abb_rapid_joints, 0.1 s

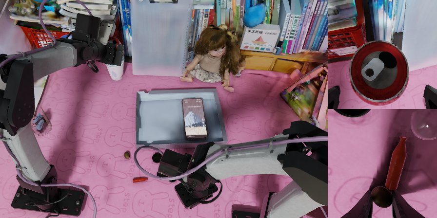R joints 74 88 39 -42 0 38, 59 -102 14, 0 0 -100, 58 -81 0, 20. L joints -10 100 70 -12 0 0, 483 228 163, 73 -12 -67, -17 -99 0, 89. Camera -213 -49 834, 58 7 -81, 12 -99 0
T_ROB_R: MoveAbsJ [73.9,87.5,39.2,-41.7,-0.5,38.3], vmax, fine, tool0;
T_ROB_R: g_MoveTo 19.8;
T_ROB_L: MoveAbsJ [-9.8,100.4,70.5,-12.1,-0.1,0.1], vmax, fine, tool0;
T_ROB_L: g_MoveTo 89.3;

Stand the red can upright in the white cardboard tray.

T_ROB_R: MoveAbsJ [73.9,86.3,40.7,-44.4,-0.5,38.4], vmax, fine, tool0;
T_ROB_R: g_MoveTo 7.5;
T_ROB_L: MoveAbsJ [-9.8,105.2,72.7,-8.3,0.0,0.2], vmax, fine, tool0;
T_ROB_L: g_MoveTo 89.6;
